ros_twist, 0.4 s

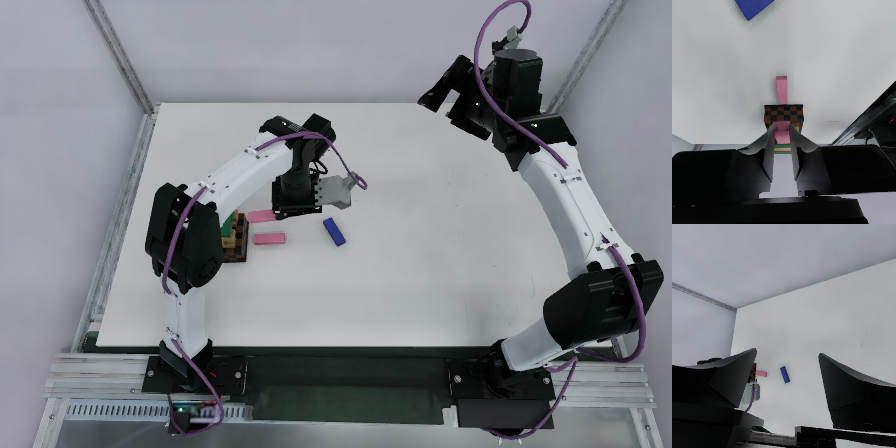R 444 -175 327, 84 28 -46, 0 -85 -53, 92. L 322 143 132, 2 1 -100, -100 -7 -2, 23. Camera -157 15 945, 49 1 -87, 2 -100 -1

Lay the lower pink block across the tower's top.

right_twist: {linear: {x: 0.000, y: 0.000, z: 0.000}, angular: {x: 0.00, y: 0.00, z: 0.00}}
right_gripper: {position: 0.092}
left_twist: {linear: {x: -0.020, y: 0.066, z: 0.027}, angular: {x: 0.04, y: 0.01, z: 0.02}}
left_gripper: {position: 0.013}
